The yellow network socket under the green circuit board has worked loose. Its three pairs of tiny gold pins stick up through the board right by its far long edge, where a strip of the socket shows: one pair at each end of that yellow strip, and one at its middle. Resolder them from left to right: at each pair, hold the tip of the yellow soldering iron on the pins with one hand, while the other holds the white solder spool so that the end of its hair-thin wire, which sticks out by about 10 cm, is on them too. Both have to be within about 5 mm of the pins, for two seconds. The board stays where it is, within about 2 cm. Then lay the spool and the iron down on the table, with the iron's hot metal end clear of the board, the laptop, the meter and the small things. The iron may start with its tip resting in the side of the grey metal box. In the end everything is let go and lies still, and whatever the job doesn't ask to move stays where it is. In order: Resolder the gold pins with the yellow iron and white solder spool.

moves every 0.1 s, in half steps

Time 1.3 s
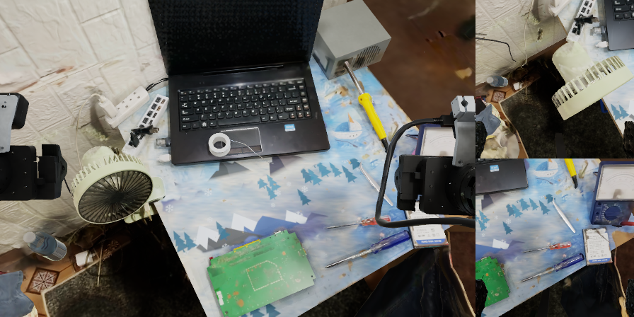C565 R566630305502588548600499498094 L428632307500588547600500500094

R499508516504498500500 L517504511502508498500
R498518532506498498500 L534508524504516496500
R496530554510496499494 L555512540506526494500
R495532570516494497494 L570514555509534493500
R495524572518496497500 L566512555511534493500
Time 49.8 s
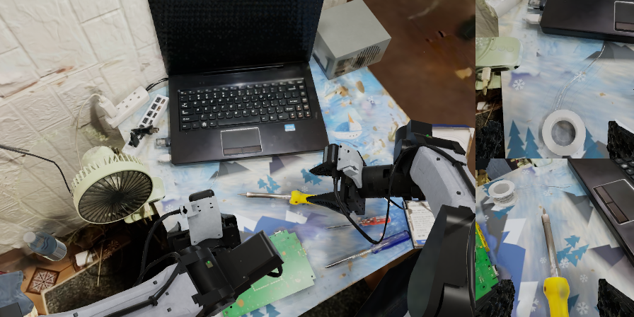C565 R534683321416552513518504598058 L482684305475565572596506528073

R500494496 L500496500
R500494496 L500496500
R500494496 L500496500
R500494496 L500496500
R500494496
R500494496 L500496500
R500498496
R500500498
hold
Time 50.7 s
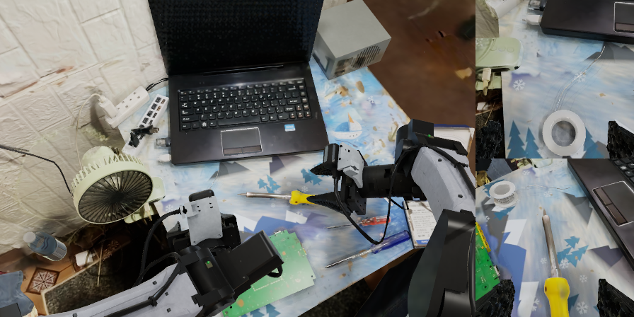C565 R534682321416553513518504598058 L482684305475565572596505528073

hold
hold
hold
hold
hold
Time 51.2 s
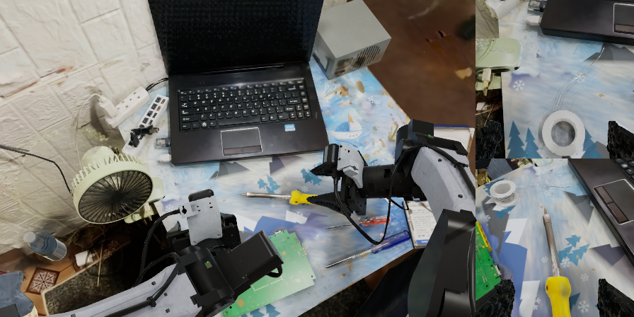C565 R534682321416553513518504598058 L482684305475565572596505528073

hold
hold
hold
hold
hold
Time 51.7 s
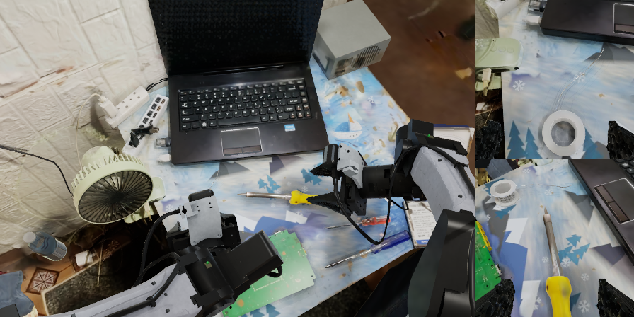C565 R534682321416553513518505598058 L482684305475565572596505528073

hold
hold
hold
hold
hold
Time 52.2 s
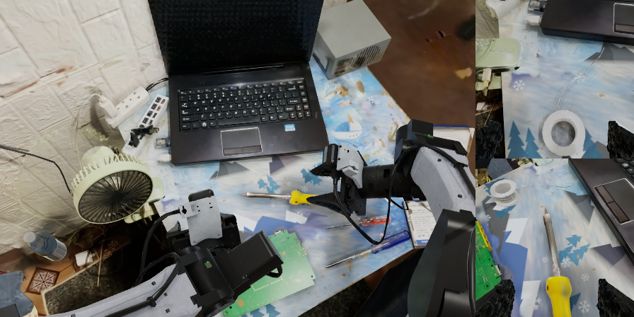C565 R534682321416553513518505598058 L482684305475565572596505528073

hold
hold
hold
hold
hold
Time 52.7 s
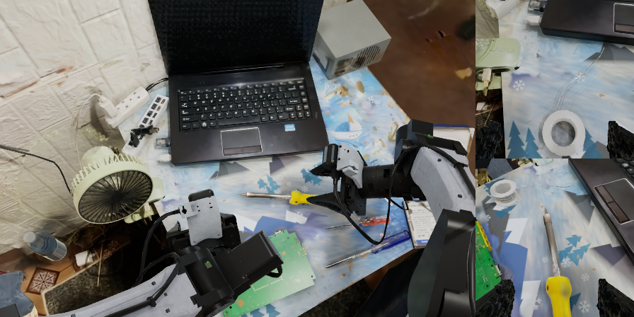C565 R534682321416553513518505598058 L482684305475565572596505528073

done
